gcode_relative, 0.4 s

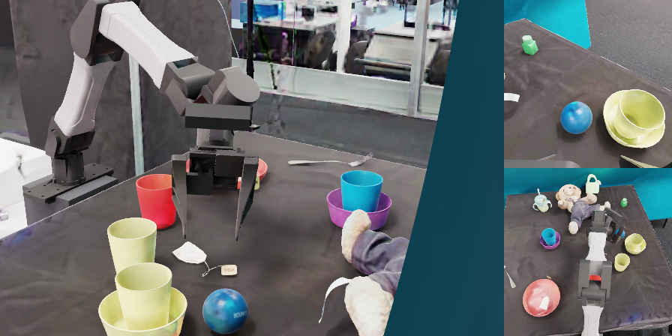R 524 -194 110, 47 -71 -52, -80 -59 7, 72. Camera 1081 -919 568, -52 77 -37, 83 56 0

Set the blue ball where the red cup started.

G91 G1 X17.9 Y-1.0 Z-9.0 A-1.4 B-2.0 C-3.8 S73.6
